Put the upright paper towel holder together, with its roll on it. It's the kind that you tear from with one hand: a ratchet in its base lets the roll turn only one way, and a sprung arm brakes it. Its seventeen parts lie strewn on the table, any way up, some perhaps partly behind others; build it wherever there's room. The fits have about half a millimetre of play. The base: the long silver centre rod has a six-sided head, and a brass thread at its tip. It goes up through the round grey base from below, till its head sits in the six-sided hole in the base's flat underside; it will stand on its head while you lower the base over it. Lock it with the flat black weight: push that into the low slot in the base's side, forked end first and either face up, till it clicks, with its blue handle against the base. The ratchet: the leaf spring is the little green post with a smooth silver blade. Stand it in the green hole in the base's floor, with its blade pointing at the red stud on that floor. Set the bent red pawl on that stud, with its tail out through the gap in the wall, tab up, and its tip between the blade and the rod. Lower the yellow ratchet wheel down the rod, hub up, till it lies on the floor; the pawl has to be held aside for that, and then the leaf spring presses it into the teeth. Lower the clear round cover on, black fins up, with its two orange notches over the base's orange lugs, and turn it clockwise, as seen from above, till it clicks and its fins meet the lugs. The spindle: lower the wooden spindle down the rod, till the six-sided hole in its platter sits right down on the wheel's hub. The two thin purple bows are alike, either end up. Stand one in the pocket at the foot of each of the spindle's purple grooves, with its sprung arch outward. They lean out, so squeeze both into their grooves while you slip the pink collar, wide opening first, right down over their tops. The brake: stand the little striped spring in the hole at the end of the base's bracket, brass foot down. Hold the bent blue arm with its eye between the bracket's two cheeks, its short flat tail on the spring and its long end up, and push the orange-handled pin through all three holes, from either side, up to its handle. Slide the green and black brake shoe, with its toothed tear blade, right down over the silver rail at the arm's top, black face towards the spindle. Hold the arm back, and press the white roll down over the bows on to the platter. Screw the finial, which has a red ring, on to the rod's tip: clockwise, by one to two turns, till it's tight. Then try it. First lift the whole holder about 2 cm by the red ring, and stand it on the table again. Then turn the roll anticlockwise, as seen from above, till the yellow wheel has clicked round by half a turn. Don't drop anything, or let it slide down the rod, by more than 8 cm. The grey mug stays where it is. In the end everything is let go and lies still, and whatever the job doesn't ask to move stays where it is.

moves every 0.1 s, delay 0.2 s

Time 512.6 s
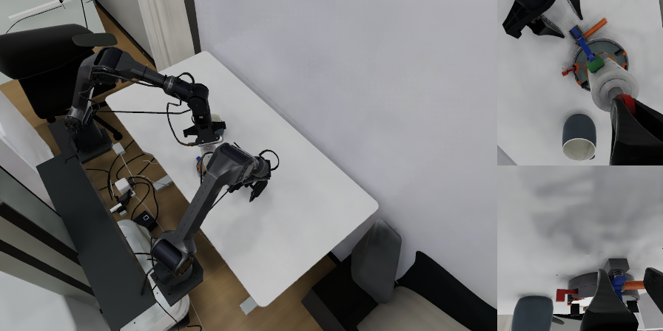C557 R477766408453582532443499418040 L456726424502600499404501472008

R497508505501505498500 L499502499
R497507503501504499500 L499502499
R497509502501503499500 L499502500
R498509503 L499502500
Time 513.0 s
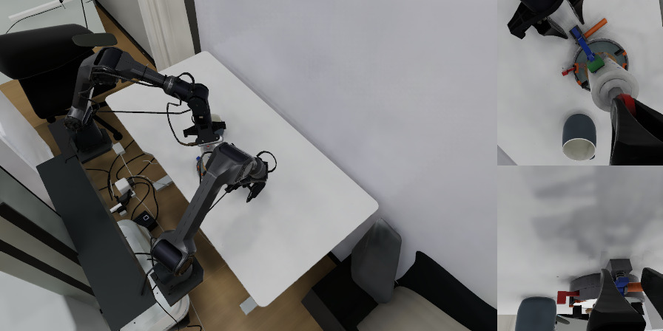C557 R476767409455582534440500420034 L456726424502600499404501472008

R499509502 L499502499
R499508501 L499502499
R500506500 L499502499
R501505500 L499502499
